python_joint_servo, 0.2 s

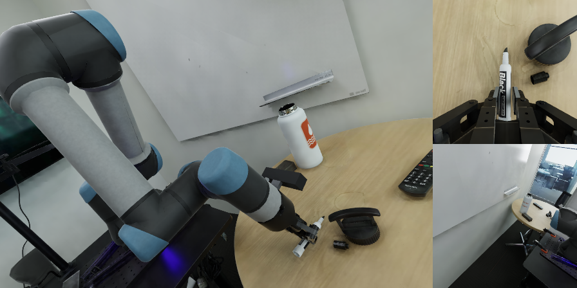R joints -270 -54 122 -161 -70 -81, 511 213 45, 5 34 -94, 99 -16 -1, 17. Camera 771 -50 455, -79 54 -31, 61 63 -48
arm.servo_j([-4.721, -0.941, 2.126, -2.808, -1.226, -1.411])
arm.gripper.move(0.017)

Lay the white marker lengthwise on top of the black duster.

arm.servo_j([-4.725, -0.952, 2.131, -2.803, -1.225, -1.413])
arm.gripper.move(0.000)
